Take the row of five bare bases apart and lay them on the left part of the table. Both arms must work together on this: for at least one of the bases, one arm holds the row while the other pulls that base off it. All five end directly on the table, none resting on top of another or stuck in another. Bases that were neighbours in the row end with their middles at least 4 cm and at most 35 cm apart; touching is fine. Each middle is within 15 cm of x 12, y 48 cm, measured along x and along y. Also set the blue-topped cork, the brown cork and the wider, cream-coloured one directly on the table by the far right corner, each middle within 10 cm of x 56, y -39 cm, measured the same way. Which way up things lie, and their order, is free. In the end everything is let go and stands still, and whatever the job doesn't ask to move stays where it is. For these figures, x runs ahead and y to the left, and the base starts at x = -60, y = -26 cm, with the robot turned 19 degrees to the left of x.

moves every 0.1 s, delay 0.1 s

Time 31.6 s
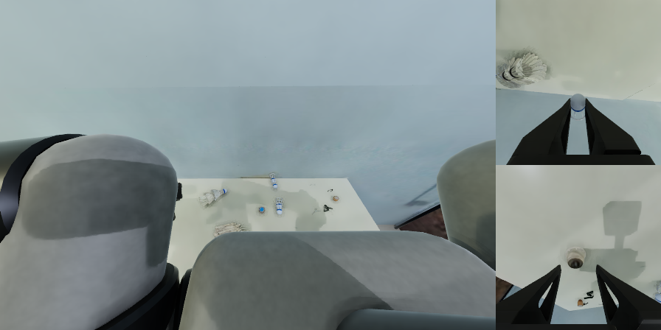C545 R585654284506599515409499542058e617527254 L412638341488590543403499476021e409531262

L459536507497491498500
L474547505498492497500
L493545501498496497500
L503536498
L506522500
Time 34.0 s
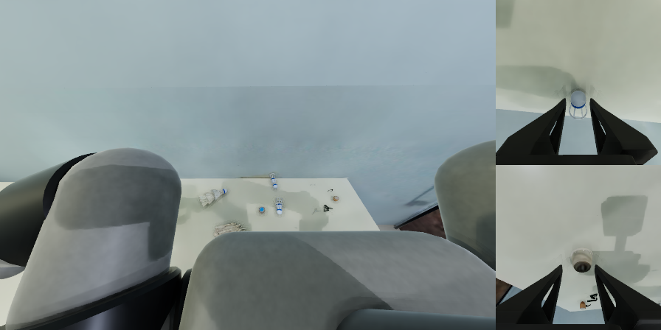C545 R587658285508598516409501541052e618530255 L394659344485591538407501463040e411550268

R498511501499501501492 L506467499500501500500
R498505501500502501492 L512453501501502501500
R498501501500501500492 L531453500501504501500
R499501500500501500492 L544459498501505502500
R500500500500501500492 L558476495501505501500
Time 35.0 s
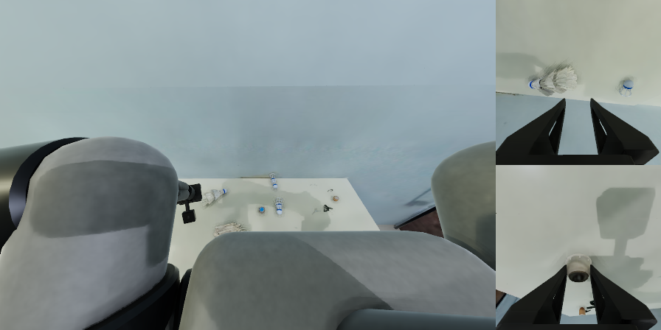C545 R587662286507598516409500542037e618533257 L439640338491592539403499478041e409535263

R502475502 L570498496501506499500
R505467504 L570498496501506499500e506534512
R507473507 L571498495501506500500e509539514
R507482507 L572501492500506499500
R504491503 L573501491499506499500
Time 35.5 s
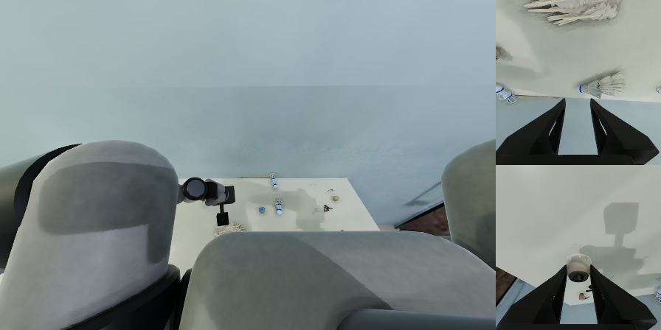C545 R588650288507598516409500542037e617524253 L474639335494591541401499488041e413549269

R500496501 L574499493500506499500
L574501493501506499500
L572506493500505499500
L570514492499506499500
L570517493500506499500
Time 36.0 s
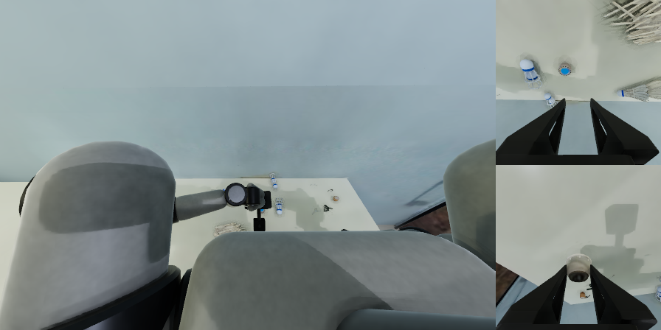C545 R589649288507598516409500542037e617522252 L510640331499591541400500498041e427570280

L559522493500506500505
L551524494500505500505
L533520498500503500500
L521515497500502499500
L511507499
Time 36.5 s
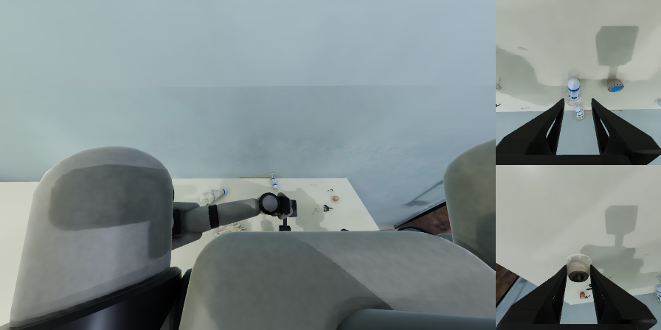C545 R588649289507599516409500542037e617522252 L534650329503591541400500506044e446585284

L503504499
hold
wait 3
R505500507 L499506502
R509499514 L499511503
R520498529 L499516504499500501495
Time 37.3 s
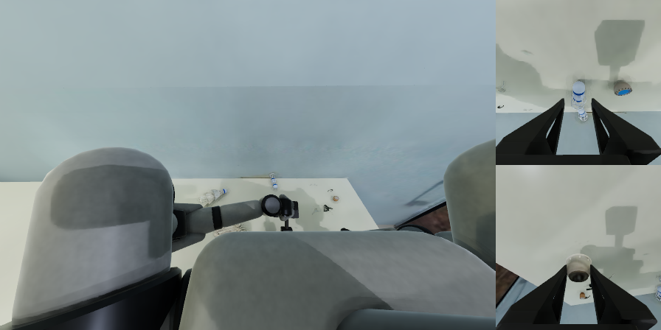C545 R589649290507599515409500542037e617523253 L536653329504591542400501507044e448586284

R526499537 L500518505499501500495
R532499550 L500514507500500500495
R534499555 L499510507
R536500557 L501505504500500500495
R534501556 L501502503500500499495
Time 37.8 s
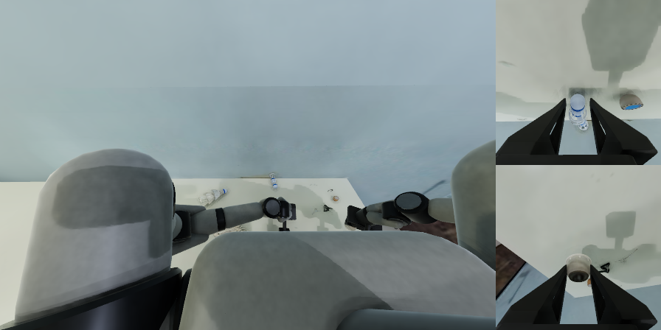C545 R607647313509598515410501543037e617526259 L536660330503591541400500508038e451587284

R532504555 L500500503501499499492
R532506556 L499500503501499500492
R526517549500498502500 L498500502500499500492
R521530539 L498500502500499500492
R506536518e488545520 L498500502500499500492
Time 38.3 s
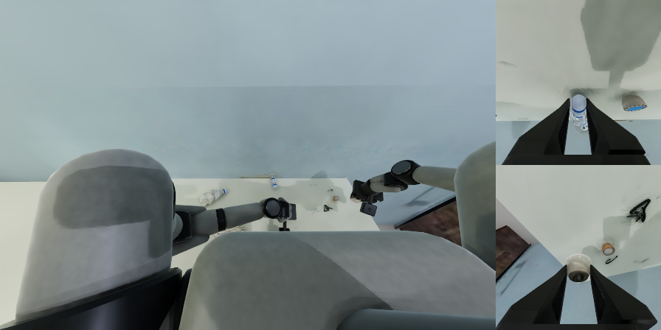C545 R627648342509598517410501543037e615540272 L536661330504591541400501508024e451588284

R494535504e491535509 L499500502500499500492
R492528495 L498500494500499500492
R497521494 L497500487500499500495
R498509499 L496500478499500501495
R499503500 L495500474499500501506
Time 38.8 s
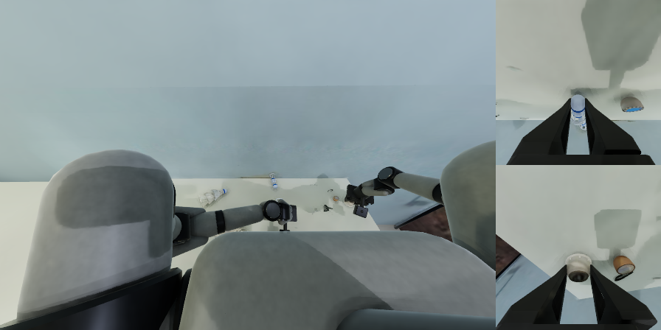C545 R627661344507599515409500542037e611554278 L536661327504591541400501508021e450588283

L495499474
L495499473
L495496474
L495493476
L495478486
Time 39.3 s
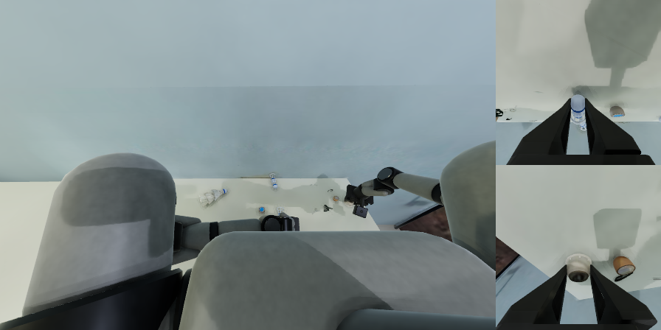C545 R627661344507599515409500542037e611554278 L536659314504591541400501508021e446588278

L494464494
L487459501
L479462503
L477476501
L482485500
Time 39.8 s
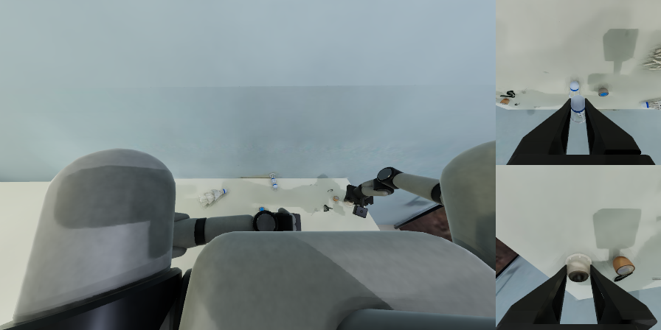C545 R627661344507599515409500542037e611554278 L531642311505591541400502508021e439583279

L489494499
L495498499
L498499499
L498499500
L498499499
L498499500
L498499500
L498499500
L498499500
L498499500
L498499500
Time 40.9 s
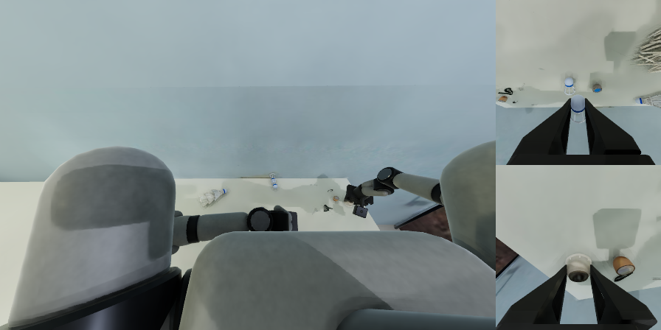C545 R627661344507599515409500542037e611554278 L528640311504591541400501508021e435580279

hold
hold
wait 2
R500499500500500500517 L492499502500499500500
R500498500500500500517 L484499505
R500490501500500500511 L466499511500496500500
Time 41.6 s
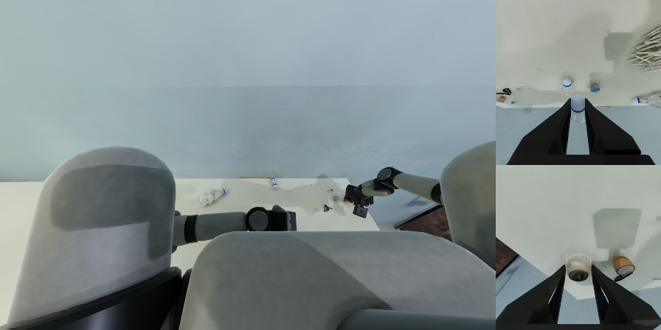C545 R627661344507599515409500542047e611553278 L526640311503591541400500507021e433578278

R499483500 L454497517501494500500
R488470498500493499500 L440498521501493501500
R479462494500485499500 L433499522500493500500e465448488
R459467490501479499500 L428499524501492500500e469444486
R446475485501476499500 L427498525502492501500
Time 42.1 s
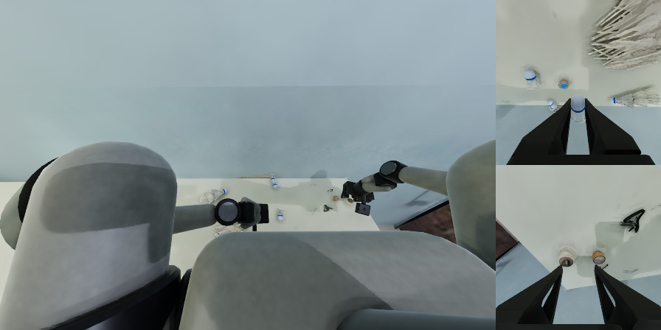C545 R618650343503599516404499527053e614545275 L500639319500592540400501498021e419561273

R438488483500475499500 L429498524501492501500
R437496483500476499500 L429499524501492501500
R444498486500479499500 L427500523501493501500
R450499487500482499500 L426501521500493501500
R466498493501487499500 L428500522501492501500
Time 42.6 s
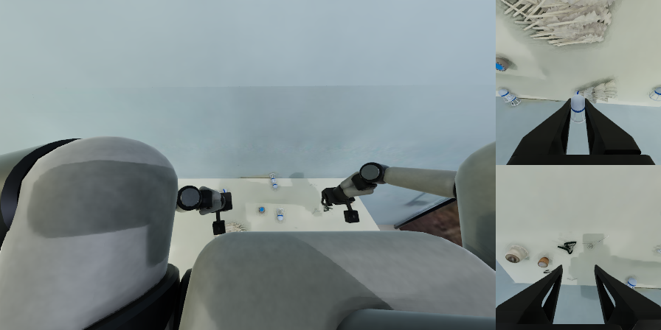C545 R588646334496599516401499486053e615539271 L465639329495591540401501486021e410540265

R476499494500491499500e500507500 L429499523501493501500
R491499497500495499500e501505499 L430500521500493500500
R497500498 L429499522501493500500
R501501497 L431506522501492501500
R501501497 L435515520500492500500
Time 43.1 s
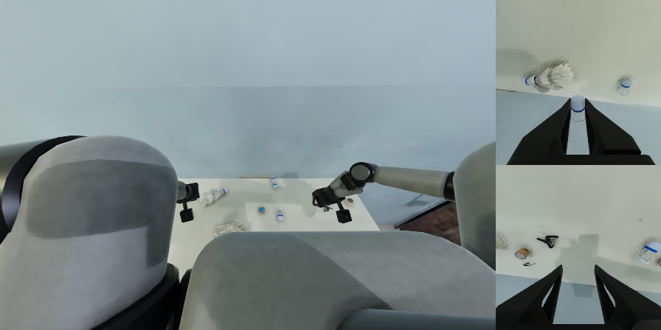C545 R579645333494598517403499474053e615540272 L433639339490591540403501475021e409532262

R501501498 L452533515500493499500
R500501498 L470549508499494498500
R500501498 L491548501499497498500
R500501498 L501538500
R500501498 L503523502
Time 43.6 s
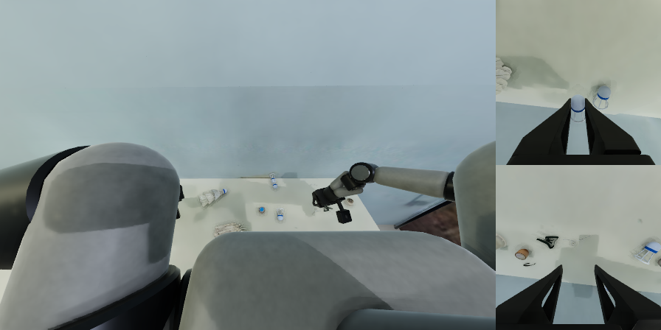C545 R579645333495598517403499474053e615540272 L409656345484592537407499463021e410545268

R500500498 L501514504
L501507502
L499503502
L500501503
L500501503
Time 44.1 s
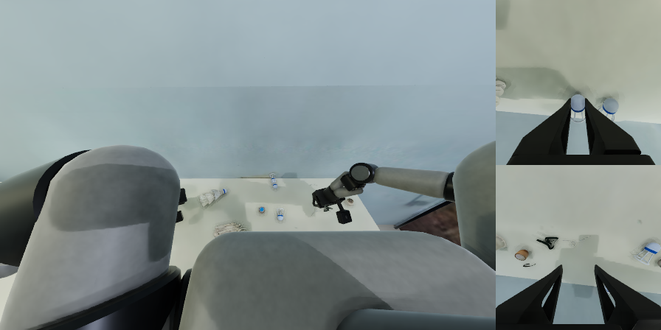C545 R579645333495598517403499474053e615541272 L409660345485592537407500463021e411550269

L500501502
hold
hold
hold
L499500502
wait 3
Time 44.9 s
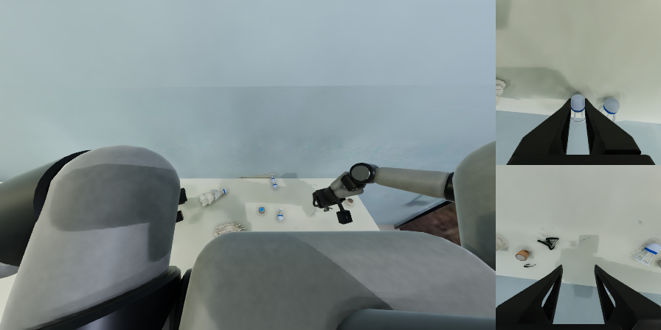C545 R579645333495598517403499474053e615540272 L409661346485591538407500463021e411550269

L500500501500500500521
L500499501500499500521
L500491500500500500513
L500482500
L507466498500501500500
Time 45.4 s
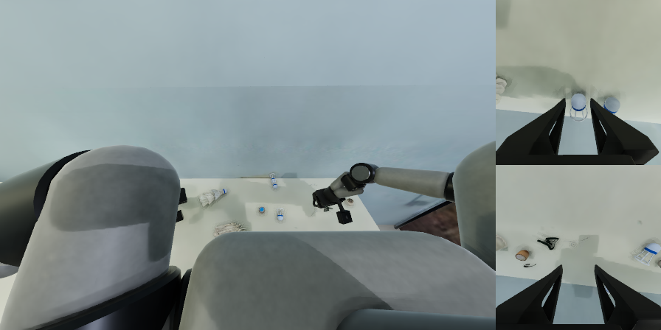C545 R579645333495598517403499474053e615540272 L410659346486591538407501463040e411549268

L513455496500503501500
L533455492500506501500
L546460488500507501500
L560477485499507500500
L564491485499507501500
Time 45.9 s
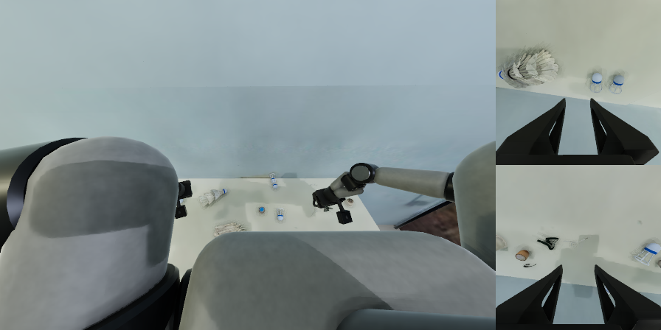C545 R579645333495598517403499474053e615540272 L426640343489591540404501472040e409535264

L567498484500507501500
L571500484500507499500
L572499485500507499500
L570499485500507500500
L573501483499507499500e507535512
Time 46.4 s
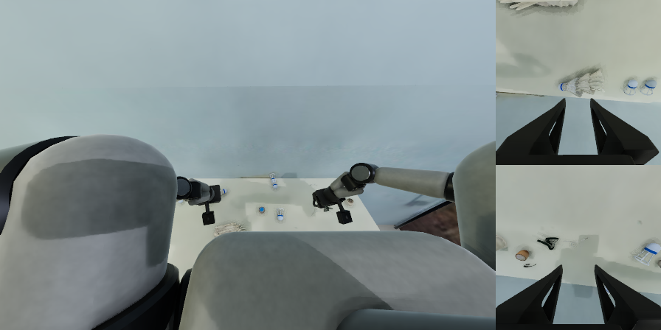C545 R579645333495598517403499474053e615540272 L460638336492591541401499483040e411540266

L573501483499507499500e511540514
L573501482499508499500
L574500481499508499500
L575502482499508499500
L575504482499508499500
